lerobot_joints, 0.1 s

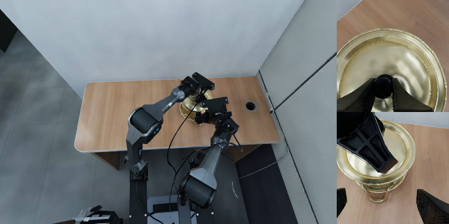R joints -35 50 -33 31 50 -54, 218 -188 168, 63 8 -77, 13 -99 1, 91. L joints -46 104 -82 3 49 -3, 324 -153 137, 31 -27 -91, -68 -73 -1, 23. Camera -171 11 931, 47 -1 -88, -4 -100 -1
{"right_j1.pos": -35.3, "right_j2.pos": 49.9, "right_j3.pos": -32.7, "right_j4.pos": 30.7, "right_j5.pos": 50.4, "right_j6.pos": -53.5, "right_grip.pos": 99, "left_j1.pos": -46.0, "left_j2.pos": 104.5, "left_j3.pos": -82.2, "left_j4.pos": 2.6, "left_j5.pos": 49.0, "left_j6.pos": -2.8, "left_grip.pos": 25}

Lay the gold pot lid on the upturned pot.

{"right_j1.pos": -35.3, "right_j2.pos": 49.9, "right_j3.pos": -32.7, "right_j4.pos": 30.7, "right_j5.pos": 50.4, "right_j6.pos": -53.5, "right_grip.pos": 100, "left_j1.pos": -45.6, "left_j2.pos": 104.3, "left_j3.pos": -79.7, "left_j4.pos": 2.5, "left_j5.pos": 46.4, "left_j6.pos": -2.5, "left_grip.pos": 0}
